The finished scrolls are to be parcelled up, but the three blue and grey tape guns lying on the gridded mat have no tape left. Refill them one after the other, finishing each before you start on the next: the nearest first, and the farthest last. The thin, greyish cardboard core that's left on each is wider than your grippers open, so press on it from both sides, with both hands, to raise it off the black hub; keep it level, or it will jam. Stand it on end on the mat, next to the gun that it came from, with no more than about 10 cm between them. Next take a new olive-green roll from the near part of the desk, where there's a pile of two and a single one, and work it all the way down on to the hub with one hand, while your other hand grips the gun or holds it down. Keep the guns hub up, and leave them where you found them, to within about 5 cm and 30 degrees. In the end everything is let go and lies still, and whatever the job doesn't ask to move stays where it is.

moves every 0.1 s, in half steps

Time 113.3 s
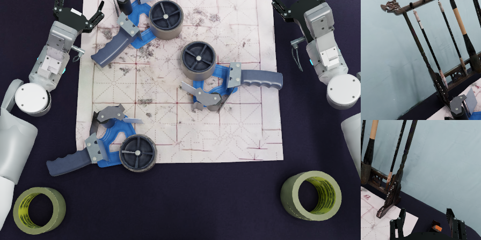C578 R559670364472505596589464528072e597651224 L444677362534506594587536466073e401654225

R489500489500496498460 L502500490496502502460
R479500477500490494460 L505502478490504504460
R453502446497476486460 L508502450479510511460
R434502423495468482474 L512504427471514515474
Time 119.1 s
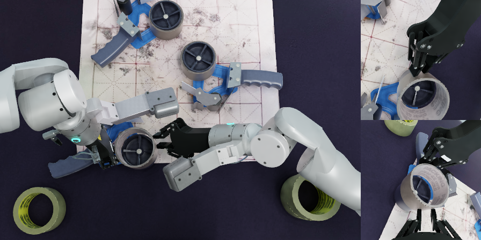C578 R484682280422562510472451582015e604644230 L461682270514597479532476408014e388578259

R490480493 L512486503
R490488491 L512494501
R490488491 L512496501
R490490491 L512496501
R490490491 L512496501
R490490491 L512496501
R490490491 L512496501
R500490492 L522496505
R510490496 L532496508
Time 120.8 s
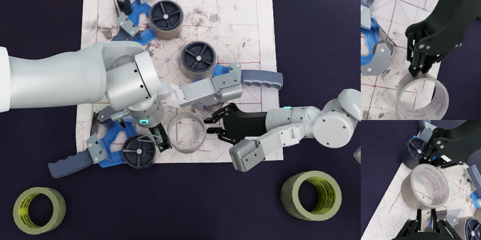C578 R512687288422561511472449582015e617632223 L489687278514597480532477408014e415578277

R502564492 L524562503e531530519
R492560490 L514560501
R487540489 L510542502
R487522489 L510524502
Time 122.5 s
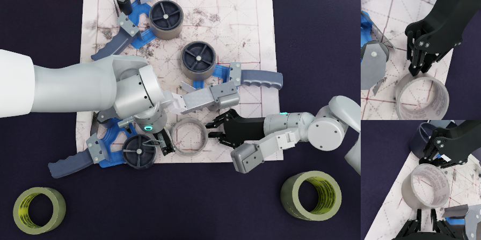C578 R513697287421560509472450582015e615634222 L489697278515597480531476408014e416583278

R524454503 L486446499502500496500e459476482
R538426496498498496523 L464424500509502482500e401470451
R549412482496496492523 L442416499515506469500
R568412465493492488515 L410436494522506457500
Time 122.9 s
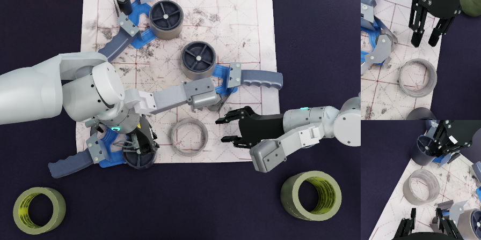C578 R521683284422562505469454583036e622623220 L480684278530595488523480405014e397579265

R580420450491490484500 L392460493527508447500
R591440441489490481500 L377482482525508441500e327596242
R597456435487488479500 L373490486529508435500e384626219
R607478429483488477500 L377500486527504441500e440608259
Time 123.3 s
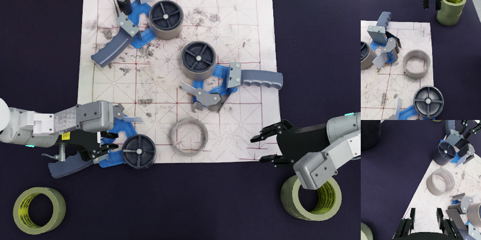C578 R538671271430571492457467584037e629601214 L460678277565576500507495400014e369592226

R610492424483488477500 L379508486522500451500e484564333
R614502420483488475500 L427510492509498478500
R614506416481486475500 L476506503
R612514418481486477500
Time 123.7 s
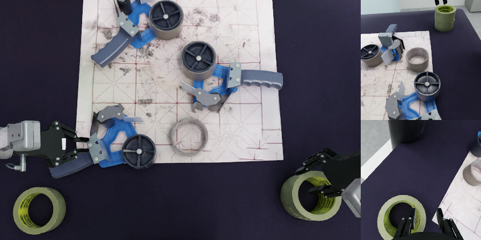C578 R560671255443579476445485582037e629580209 L448679276576565505507500400014e367598208

R610520422481488477500
R585520440485492481500
R558514457489496487500
R529508479494498494500
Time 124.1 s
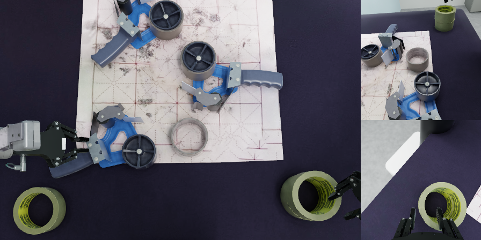C578 R574674244454582466440499580037e627572208 L448679276576565505507500400014e367598208

R512504491
R502500498
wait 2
R496506494 L504508498
R492514490 L508514498
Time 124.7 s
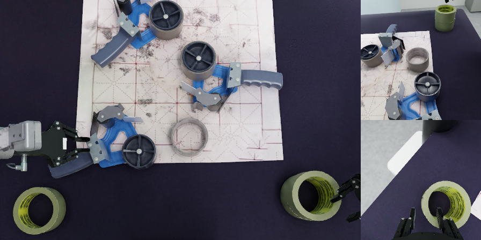C578 R575675243454582465439500580037e627572208 L448680276576565506507501400014e367598209

R483524485 L514526495
R479530483 L518534495
R485532489 L512532493
R494530494 L504526494
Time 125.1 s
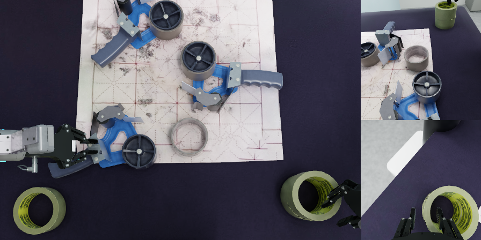C578 R573680241454582465439500579037e627575209 L451685276576565506507501400014e367597214

R498522500 L500518498
R498514500 L498514498
R498508500500500500463 L496512494
R500504500500500500463 L494512494
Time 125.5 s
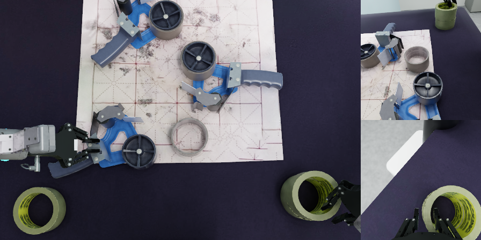C578 R572683241454582465439500579019e628578210 L452686276577564506506502400013e367596216

R500502500500500500475 L494512494
R500502502500500500488 L494512494
R500502502500500500488 L494512494
R500502500500500500488 L494512494
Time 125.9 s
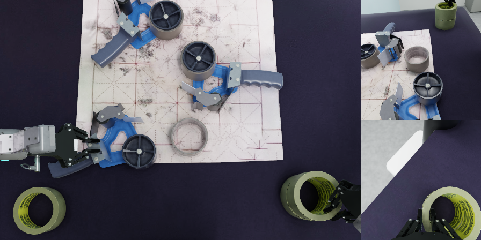C578 R572684241454582465439500579013e628578210 L452686276577564506506502400013e367596216

R492478504 L494512492
R484456507 L494512492
R439456525500500502490 L494512494
R398470539498500504490 L494512494
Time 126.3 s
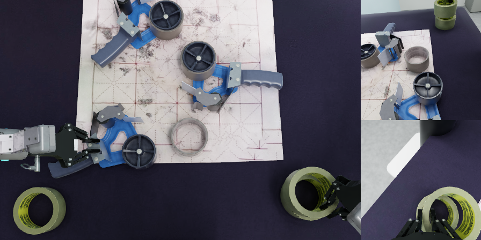C578 R565677243455581464440503580013e628581210 L452686276577564506506502400013e367596216

R364478547499498512490 L492512492
R360482549499498512490 L492512492
R358486549501498514490 L494512494
R354488549501496514490 L494512494
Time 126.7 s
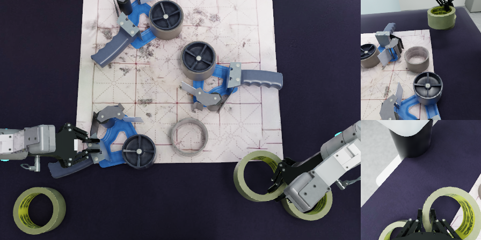C578 R539676252450578461440502580013e626611220 L452686276577564506506502400013e367596216

R364492551500496510490 L494512492
R366492551500496508490 L492512492
R366494549498498508490 L492512494
R366494547496498508490 L494512494
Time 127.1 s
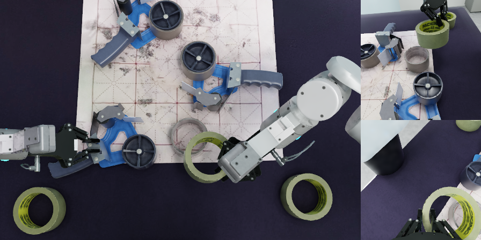C578 R513675262447575460440501580013e613626241 L452686276577564506506502400013e367596216

R366494545496498508490e413526602 L494512492
R368492543496496508490e411508601 L492512492
R389502531498496506490 L492512494
R401510517 L494512494
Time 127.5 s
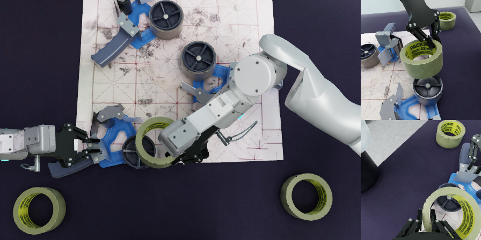C578 R490676269444571457439500580013e597630257 L452686276577564506506502400013e367596216

R436516497e460494536 L494512492
R461514488e485482525 L492512492
R490510494 L492512494
R496502500 L494512494
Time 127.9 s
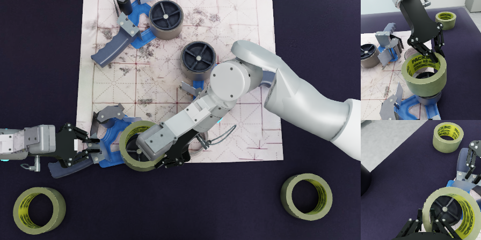C578 R483679268444571457439500579013e592629262 L452686276577564506506502400013e367596216

R498498502 L494512492
L492512492
R498496500 L492512494
R498496500 L494512494
L494512492
L492512492
L492512494
R496504498 L494512494
R492510498 L494512492
R492514496 L492512492
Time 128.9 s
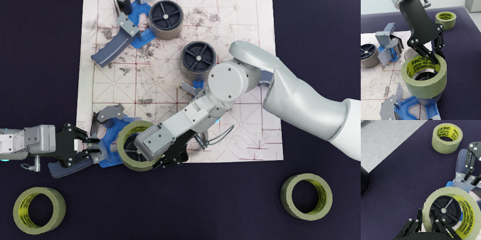C578 R482679268444571457439499579013e591629262 L452686276577564506506502400013e367596216

R494514496e501482512 L492512492
R492512494e501478514 L494512494
R496510498 L494512494
R496512496504500494490 L492512492
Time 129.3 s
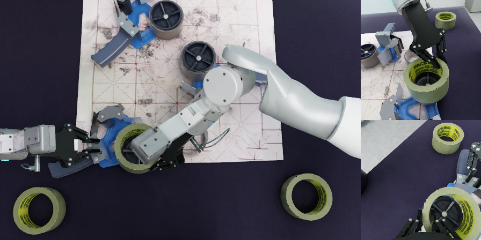C578 R480681267444571457439500579013e591627264 L452686276577564506506502400013e367596216

R496514496507502488490 L492512492
R494512494509500488490e489478521 L492512494
R496506496506498494490e493480514 L492512494
L492512492
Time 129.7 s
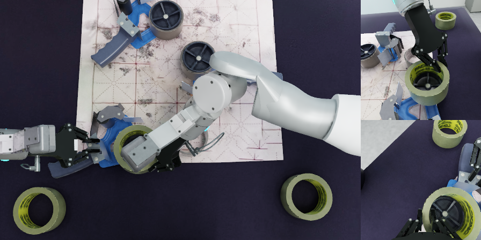C578 R479683266449576461439500579013e589624267 L452686276577564506506502400013e367596216

L492512492
L494512494
L494512494
L492512492
L492512492
L492512494
R500510498506500494490 L492512494
R498520496509500488490 L492512492
R496522496508500492490 L492512492
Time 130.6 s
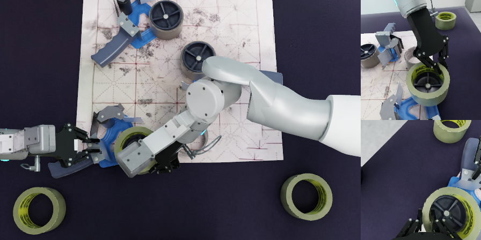C578 R479686266453580464439500580013e587624268 L452686276577564506506502400013e367596216

R496524498506500496490 L494512494
R498516500502500498514 L494512494
R500506500500500498512e496492506 L492512492
R500500500500500500510e500492504 L492512492
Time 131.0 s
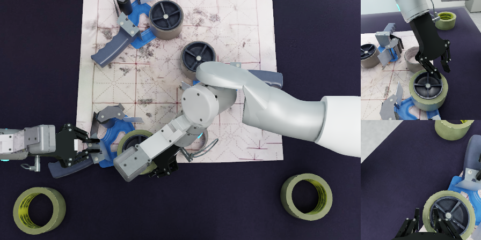C578 R479688265454582465439500579023e586624268 L452686276577564506506502400013e367596216

R500500504 L492512494
L492512494
L492512492
L492512492
R513500487 L492512494
R525498471 L492512494
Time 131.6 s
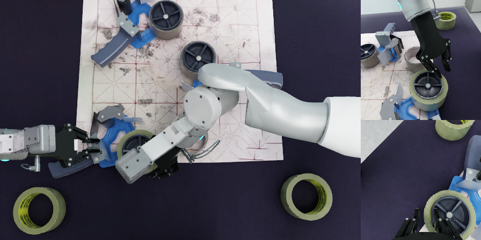C578 R480688264454582465439499579023e587623268 L452686276577564506506502400013e367596216

R521504477 L492512492
R510510492 L492512492
R502520500 L494512494
R500528500 L494512494
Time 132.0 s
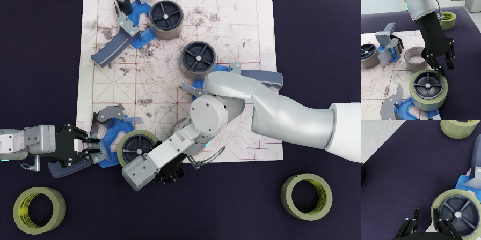C578 R482690262454582465439499579023e590624266 L452686276577564506506502400013e367596216

R500520500 L492512492
R500506498 L492512492
R502506500 L492512494
R502506500 L492512494
R502506500 L492512492
R502506500 L492512492
R502506500 L492512494
R502506500 L492512494
R504482502 L494490494
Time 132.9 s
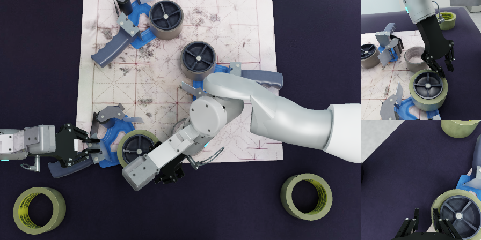C578 R482691262454582465439499579023e590624266 L452686276577564505506501400013e367596217

R506458504500502498500 L496466496
R526444543500520492491 L526462543514504505500
R548446582497536486491 L554472583531508511500
R565462609497546484494 L575486598537514514500
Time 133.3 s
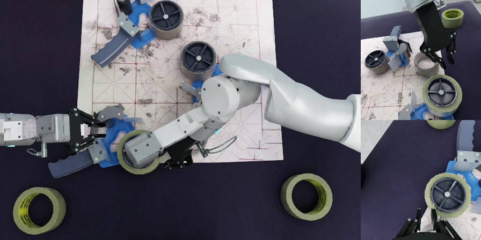C578 R489682272455584471454505589016e594619266 L458681287573567512503514401014e368595223

R570474619499550482500 L581494602539518516500e528498619
R574488623497554480500 L581502604537518518500e538510616
R574492623497554482500 L585502606537516514500
R574496621497554482500 L583504606539516516500
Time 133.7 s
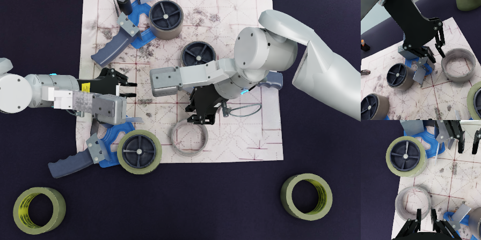C578 R502680292458589484486511598016e599615265 L472680306567571522491537408014e375594244

R574498621497552480500 L583504608539516516500
R572504621497552482500 L583514604537516516500
R568510617499552482500 L579522604537514514500
R550512588499538486500e483484517 L560524577527512511500e563528559
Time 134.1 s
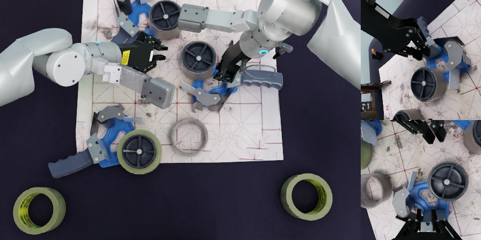C578 R518682317468595496526512596016e597613266 L488682329562570535476559423014e390596264

R531508561498526492500e483484517 L543522554518508509500e546528538
R516504531500512496500 L519512527508502504500
R504500510 L508504506
hold
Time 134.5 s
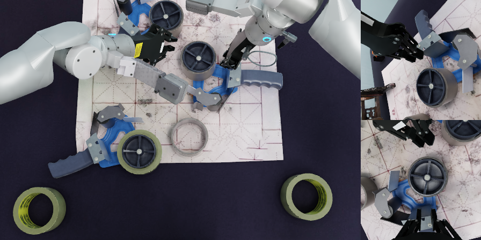C578 R522684324471596499537512592016e595612268 L493685336561570538471564429014e396599269

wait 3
R498518500 L504518498
R498536500 L506536496
R494550500 L510552492
R490552502 L512556491
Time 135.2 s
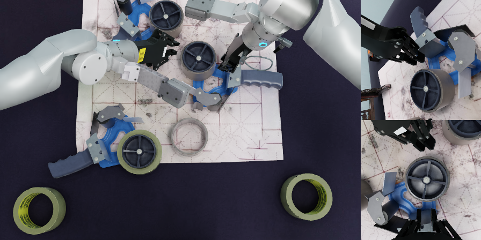C578 R521691325471596500537511592016e594614268 L494692335561569539472565429014e398603270

R490540500 L510544492
R492526498 L506530494
R494512502e492492508 L506514496
R494504502e492488508 L508506496
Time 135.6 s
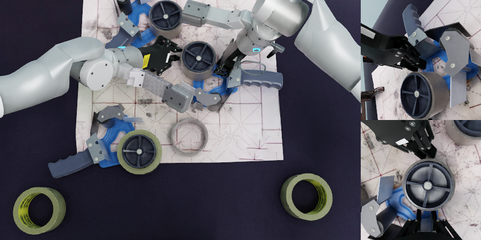C578 R519695324471596499537512592016e592616269 L496697334561569539472564429014e400606271

R492498508 L514502493
R484500509 L520502491
R486500507 L518500491
R488496503 L515498489
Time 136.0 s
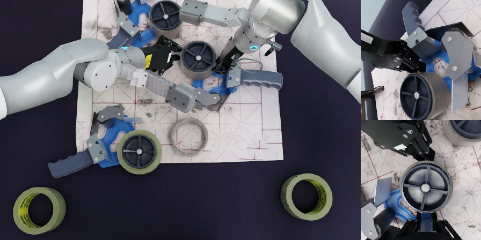C578 R519696326472596499538512592015e591616270 L496697335559570540472565429014e401606271

R490494500 L515498487
R490494500 L515498487
R490494500 L515498487
R490494500 L515498487
R490494500 L517498487
R490494500 L517498487
R488496503 L517494487
R486496503 L519490487
R486492503 L519486487
R486488503 L519484487498506498500
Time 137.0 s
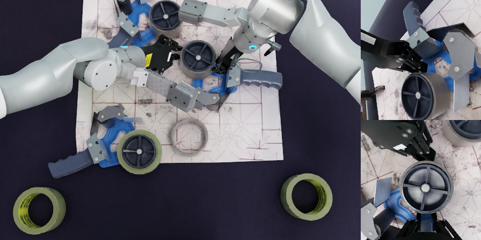C578 R519696326472596499538512592015e590615270 L496696335559570540472564429014e401605271

R486478503 L517476485498506496500
R486470503 L517470485498504496500
R486462503e500470510 L517462485
R486456505e500464510 L517456487
